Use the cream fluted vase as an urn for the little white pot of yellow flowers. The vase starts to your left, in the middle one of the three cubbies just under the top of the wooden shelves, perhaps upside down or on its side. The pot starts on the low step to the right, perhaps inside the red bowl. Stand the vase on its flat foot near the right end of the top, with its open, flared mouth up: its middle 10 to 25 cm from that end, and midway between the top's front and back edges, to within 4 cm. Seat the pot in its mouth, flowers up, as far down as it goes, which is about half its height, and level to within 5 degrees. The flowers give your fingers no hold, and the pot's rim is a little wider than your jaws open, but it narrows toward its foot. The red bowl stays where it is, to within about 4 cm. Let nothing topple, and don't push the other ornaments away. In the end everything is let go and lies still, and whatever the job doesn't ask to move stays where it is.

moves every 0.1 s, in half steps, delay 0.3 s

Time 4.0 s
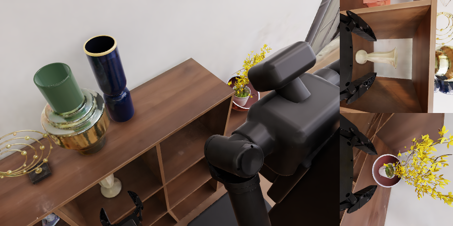C551 R616745472433556548561504580106e683677365 L429738339444505583583497556105e541701281

R485512513e501508521 L500526513
R487510510502498501500 L500522510503498502500e475500496
R490510510 L500518510e473494486
R492508507503500500500 L505522509500500500500
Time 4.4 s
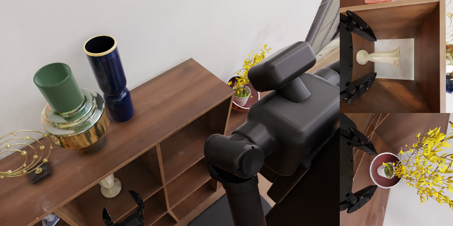C551 R613748475432555549560502580106e682680368 L429745341442503582582499558105e538702282

R494506508 L504516505
R494506505 L501510506e485498496
R495506506502498501500 L501510506500498503500e482496491
R495506506 L505514506
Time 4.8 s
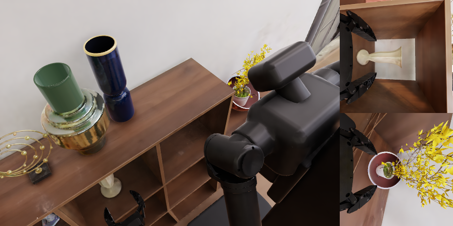C551 R611749477432554550560501580106e682682370 L429748342441501581581499559105e534703282

R496504505 L505514506
R496502502 L499504504
hold
hold
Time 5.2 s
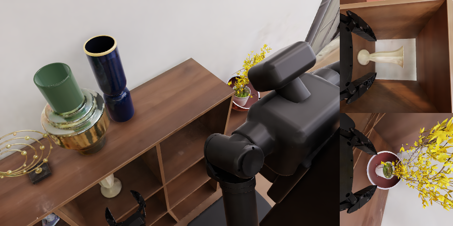C551 R610750478431553550559501581106e681683371 L429750343440500580580500560105e532703282

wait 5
L483498525
L465498549
L465494549
L465496549
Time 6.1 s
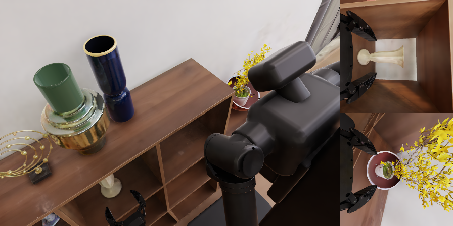C551 R610750478431553550559501581106e681683371 L428750344440501580580500560105e531703283

L459500552e459506516
L465496549e459504514
L467500548
L465504549
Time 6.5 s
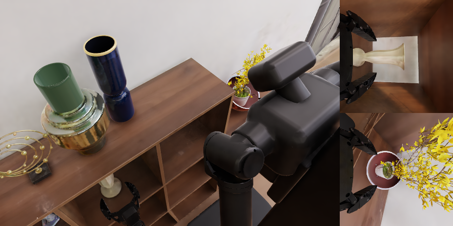C551 R610750478431553550559501581106e681683371 L420749355440500580580500560105e525705287

L466498547
L479500527
L484502521
L483502522
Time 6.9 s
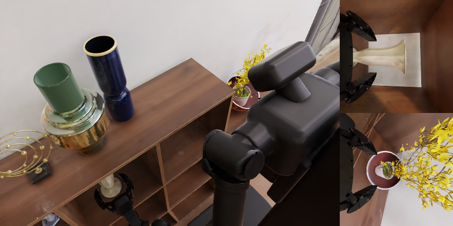C551 R610750478431553550559501581106e681683371 L413749365440500580580500560105e518707291

L482500524
L485502519
L489502514
L491500511
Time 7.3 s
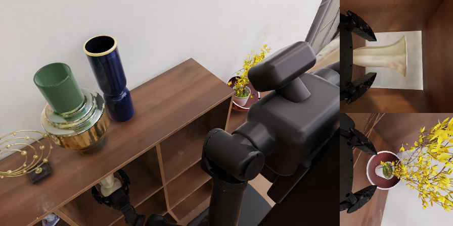C551 R610750478431553550559501581106e681683371 L410749369440500580580500560105e515708295

L491502508
L491502508
L494502508
L494502508
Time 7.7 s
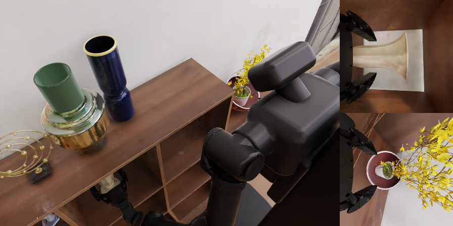C551 R610750478431553550559501581106e681683371 L408749372440500580580500560105e513708297

L495502506
L496502505
hold
hold
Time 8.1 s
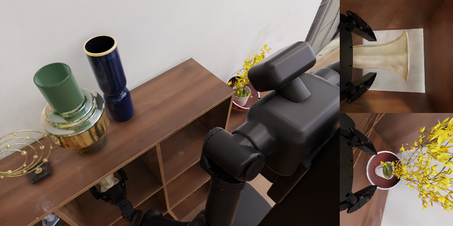C551 R610750478431553550559501581106e681683371 L407749373440500580580500560105e512708298

hold
hold
L498502499500500500460
L498500499500500500460
L500498500500500500460
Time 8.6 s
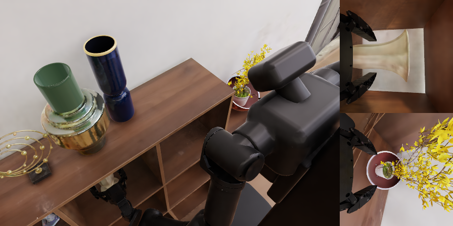C551 R610750478431553550559501581106e681683371 L407749373440500580580500560103e512708299

L500498500500500500460
L501502498500500500460
L501502498500500500460
L501502498500500500460
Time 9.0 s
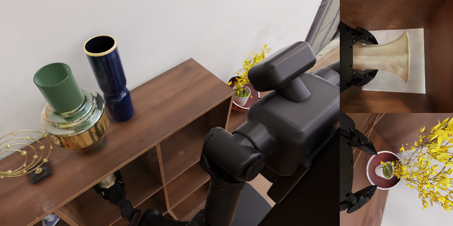C551 R610750478431553550559501581106e681683371 L406749373440500580580500560074e512708299

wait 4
L526472477504508498490
L550442455506516495490
L555442446507516498490
L551452454507514501490
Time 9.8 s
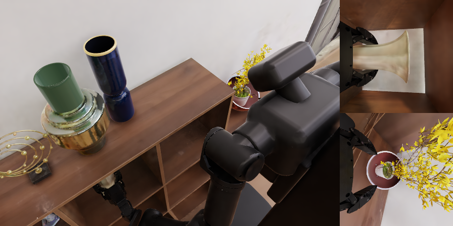C551 R610750478431553550559501581106e681683371 L409748372442500582582498558074e513707295

L554468456507514498490
L532472472506508499490
L531472471504508501490
L543466465506512499490
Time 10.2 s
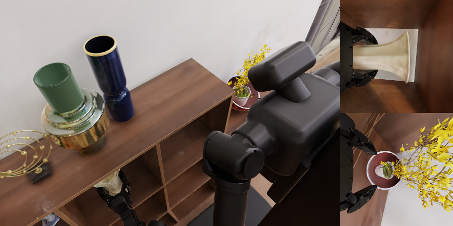C551 R610750478431553550559501581106e681683371 L421741362452499588587492548074e520702283

L550468455504512498490
L532474472504508501490
L532474472504510501490
L544466466507512498490
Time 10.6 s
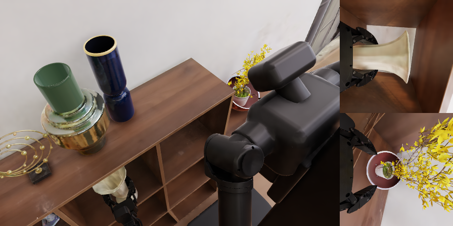C551 R610750478431553550559501581106e681683371 L430738354458498591590488541074e525698276

L550466458505512496490
L534474473503508500490
L534474473503508500490
L545462469506512499490
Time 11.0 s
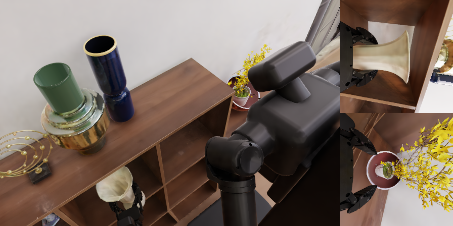C551 R610750478431553550559501581106e681683371 L439734348466497594593484533074e529693270

L551462461505514496490
L532470475504508498490
L542456472504512498490
L567432463508522496490
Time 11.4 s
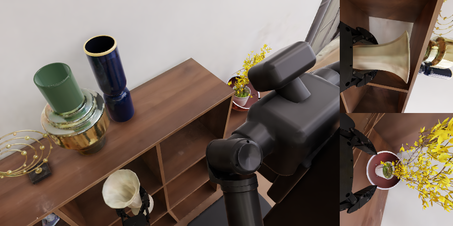C551 R610750478431553550559501581106e681683371 L448730341473495596595481525074e533687265

L565410475506524495490
L554396496506526495490
L545384517508526499490
L539388528507524498490e504438475
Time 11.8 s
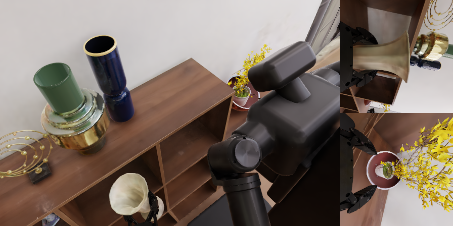C551 R610750478431553550559501581106e681683371 L460719335485493599596476513074e536677259

L537386537507522498490e503442480
L535384540507520501490
L538388542506520502490
L540390544504520501490
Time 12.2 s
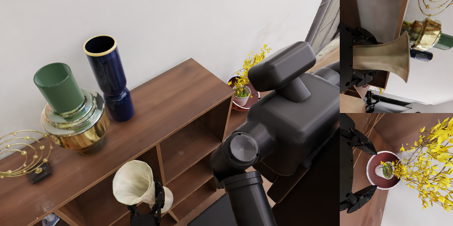C551 R610750478431553550559501581106e681683371 L468697339501488599596472496074e537663252

L544392544506518499490
L549394548507518501490e505460494
L552398551506516502490e508466496
L552398551505514504490
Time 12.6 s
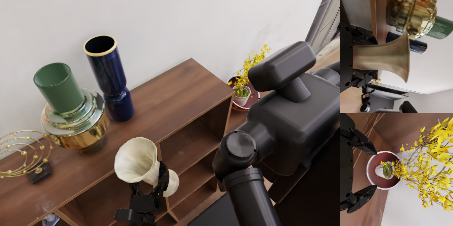C551 R610750478431553550559501581106e681683371 L477673349515484598594471481074e537651249

L558404553506514505490
L560408557506514505490
L558416568508512506490
L558424578508512506490e468512498
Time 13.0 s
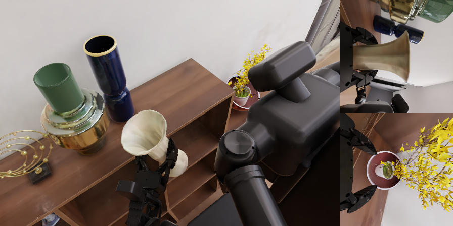C551 R610750478431553550559501581106e681683371 L485657358523482596592473473074e537645249

L545446576507510508490e452526500
L531464570507506511490
L526472568505504509490
L522476543506504505490
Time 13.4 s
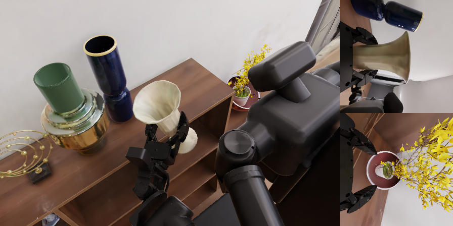C551 R610750478431553550559501581106e681683371 L494643372529480594592477467074e532644249

L521482544504504505490
L515486562502502507490
L524482570503504510490
L518484545504504505490
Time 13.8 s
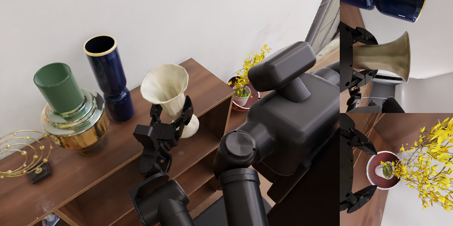C551 R610750478431553550559501581106e681683371 L497641384530480593592481467074e519648250

L518486545504504505490
L513488561501500508490
L518486568501502508490
L514488544
